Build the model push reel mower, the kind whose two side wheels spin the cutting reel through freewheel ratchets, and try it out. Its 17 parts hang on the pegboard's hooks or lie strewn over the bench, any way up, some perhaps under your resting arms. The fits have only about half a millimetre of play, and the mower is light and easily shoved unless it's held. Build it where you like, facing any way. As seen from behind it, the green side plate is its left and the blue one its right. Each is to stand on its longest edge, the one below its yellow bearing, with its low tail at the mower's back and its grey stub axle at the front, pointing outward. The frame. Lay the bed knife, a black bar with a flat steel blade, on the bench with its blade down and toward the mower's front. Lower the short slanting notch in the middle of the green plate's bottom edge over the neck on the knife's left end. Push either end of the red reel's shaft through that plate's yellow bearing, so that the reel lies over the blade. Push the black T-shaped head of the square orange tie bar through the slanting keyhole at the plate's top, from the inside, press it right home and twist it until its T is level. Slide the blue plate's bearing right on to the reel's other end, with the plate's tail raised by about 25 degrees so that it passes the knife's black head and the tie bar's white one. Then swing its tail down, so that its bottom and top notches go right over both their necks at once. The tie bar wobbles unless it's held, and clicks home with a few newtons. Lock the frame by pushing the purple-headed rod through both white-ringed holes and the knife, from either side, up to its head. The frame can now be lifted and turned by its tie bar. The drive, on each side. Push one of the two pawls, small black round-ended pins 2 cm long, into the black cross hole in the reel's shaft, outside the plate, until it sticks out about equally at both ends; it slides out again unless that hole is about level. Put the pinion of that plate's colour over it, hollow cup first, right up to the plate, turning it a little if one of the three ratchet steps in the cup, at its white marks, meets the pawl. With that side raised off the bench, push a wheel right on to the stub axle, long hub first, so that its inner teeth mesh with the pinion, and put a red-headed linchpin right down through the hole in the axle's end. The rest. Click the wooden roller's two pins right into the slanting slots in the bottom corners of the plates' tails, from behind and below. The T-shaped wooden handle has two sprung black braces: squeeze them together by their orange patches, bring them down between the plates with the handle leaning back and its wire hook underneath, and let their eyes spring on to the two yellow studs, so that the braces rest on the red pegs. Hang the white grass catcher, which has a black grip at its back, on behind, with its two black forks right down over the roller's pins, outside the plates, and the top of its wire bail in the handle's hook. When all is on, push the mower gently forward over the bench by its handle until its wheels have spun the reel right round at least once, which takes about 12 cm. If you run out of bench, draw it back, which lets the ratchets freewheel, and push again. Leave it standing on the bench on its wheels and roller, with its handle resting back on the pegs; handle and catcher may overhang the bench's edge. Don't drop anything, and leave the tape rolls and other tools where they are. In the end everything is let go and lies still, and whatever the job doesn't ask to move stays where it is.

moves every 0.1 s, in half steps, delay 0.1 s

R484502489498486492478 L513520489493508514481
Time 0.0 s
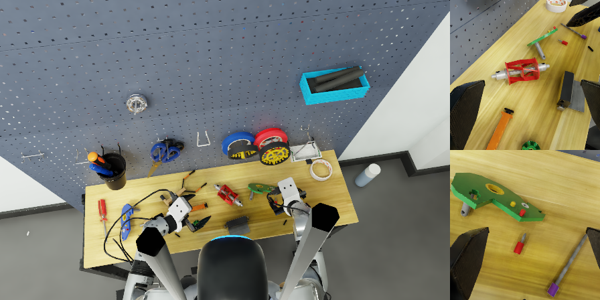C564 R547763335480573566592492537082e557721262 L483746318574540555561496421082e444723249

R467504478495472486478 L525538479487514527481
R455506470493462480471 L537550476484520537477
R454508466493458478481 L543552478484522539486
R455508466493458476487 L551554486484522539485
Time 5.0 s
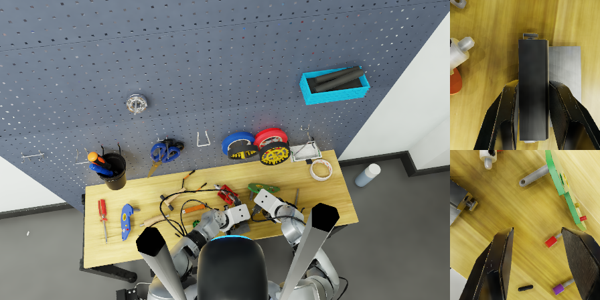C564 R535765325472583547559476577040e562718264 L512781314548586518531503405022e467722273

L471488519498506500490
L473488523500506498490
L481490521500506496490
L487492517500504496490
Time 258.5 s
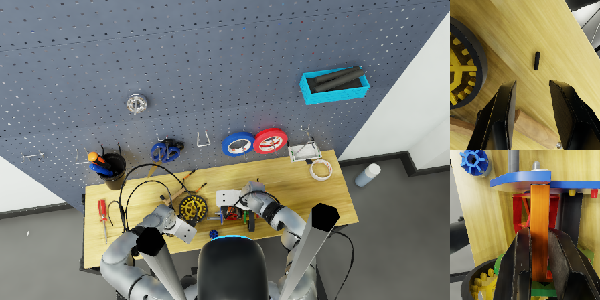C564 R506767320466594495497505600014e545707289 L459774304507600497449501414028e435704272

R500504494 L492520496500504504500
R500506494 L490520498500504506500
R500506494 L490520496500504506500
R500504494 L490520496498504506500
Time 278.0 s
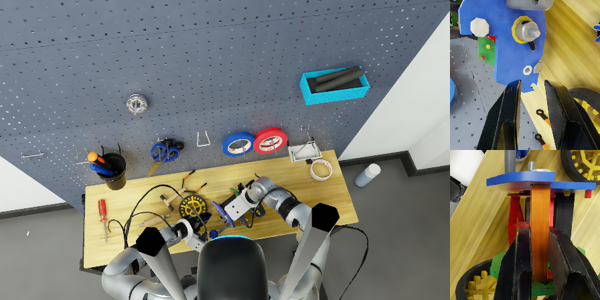C564 R509758318461591490438482576013e553702289 L488764314570551549462586465020e435710264

hold
hold
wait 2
R502502498508500506490
R502502496515500513490
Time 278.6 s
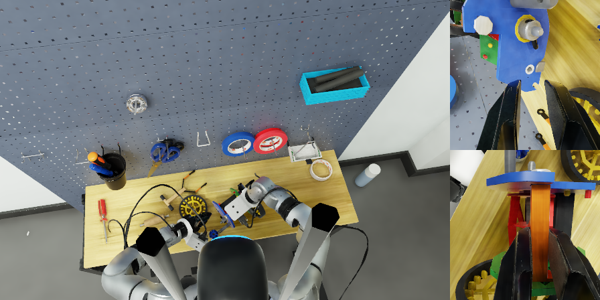C564 R508758319460591490438481576013e554702288 L488763314571551550463586465020e435710264

R506502494521500515490
R500500492523498517490
R498498492525498519490
R502500494525498519490
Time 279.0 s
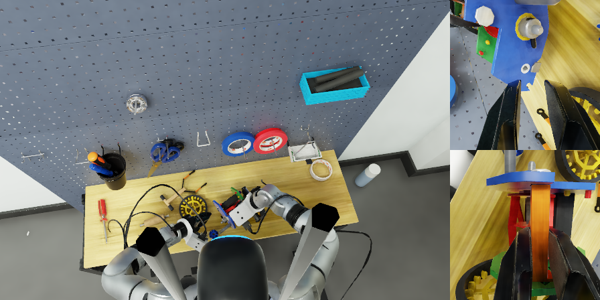C564 R510759318452588501441467574013e560702285 L488763314570551550463586465020e435710264

R500498492523496519490
R500498494523496519490
R498498496515498515490
R498498498510498508490
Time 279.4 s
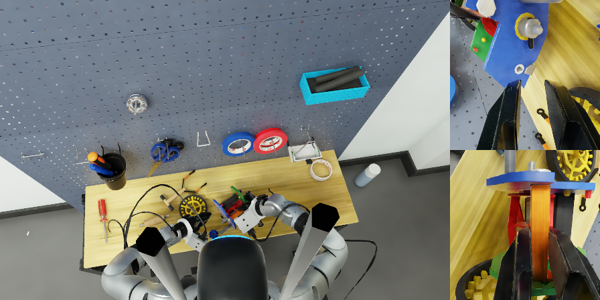C564 R511759317444582512445452568013e564703280 L488763314570551550463586465020e435710264

R496498498
hold
hold
hold
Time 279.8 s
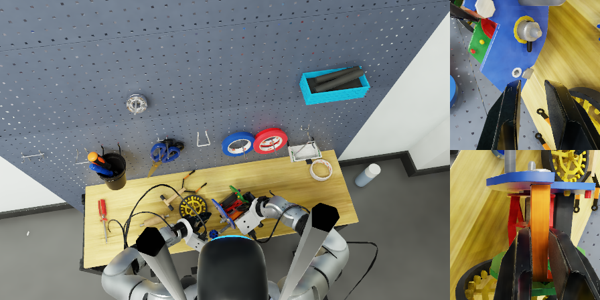C564 R510759317442580514445449566013e565704280 L488763314570551550463586465020e435710264

hold
hold
hold
hold
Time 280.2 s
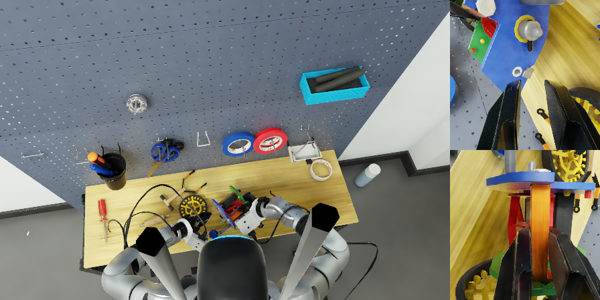C564 R510759316441580514446449566013e565704279 L488763314571551550463586465020e435710265

hold
L512506507500500500486
L521510513500500500486
L518512511500500502494
L512514507500500504496
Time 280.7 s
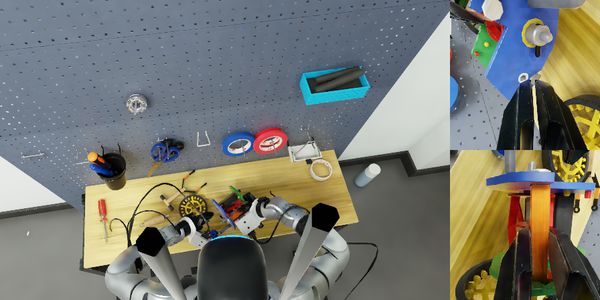C564 R510759316441580514446448566013e565704279 L492764316571549550465587465002e437712266

L510514506
L512514507
L506512504
L506512502
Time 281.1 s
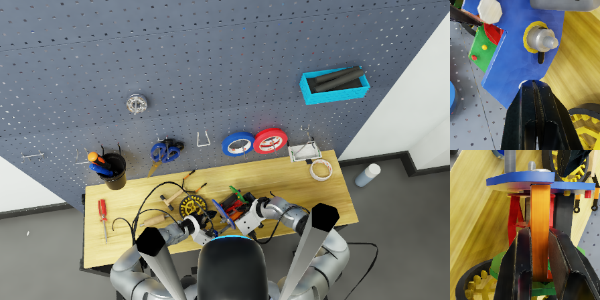C564 R510759316441580514446449566013e565704279 L494765318571549550465587465000e439713267

L508512502
L510512500
L504510496
L504506492
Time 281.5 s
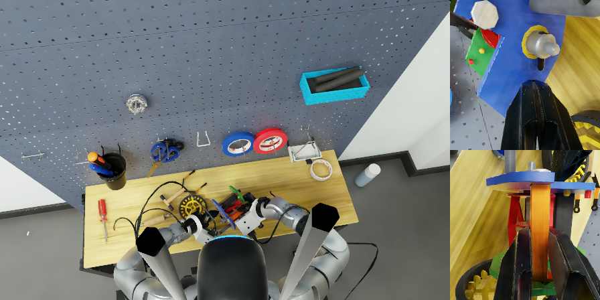C564 R510759316441580514446449566013e565704279 L495766318571549550465587464000e441714268

L502504492
L504504492
L500506492
L500508492
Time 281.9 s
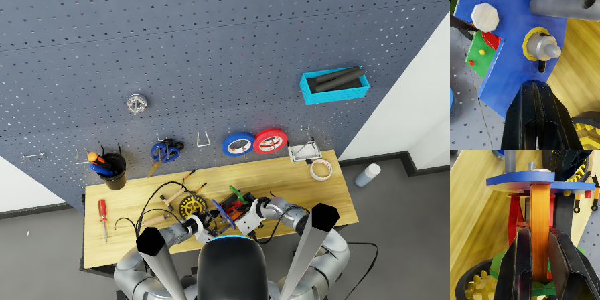C564 R510759316441580514446448566013e565704279 L496766318571550551464587465000e441714268

L500506492
L500506492
L500504494
L500502496
hold
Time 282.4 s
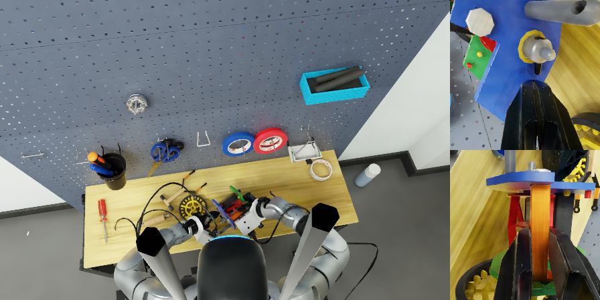C564 R510759316441580514446448566013e565704279 L496767317571550550463586465000e441714268

hold
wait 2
L498502498
L500504498
hold
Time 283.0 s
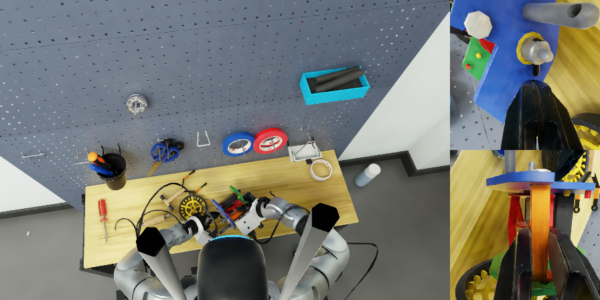C564 R510759316441580514446448566013e565704279 L496767317570551550463586465000e441714267

hold
hold
hold
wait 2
L502500498
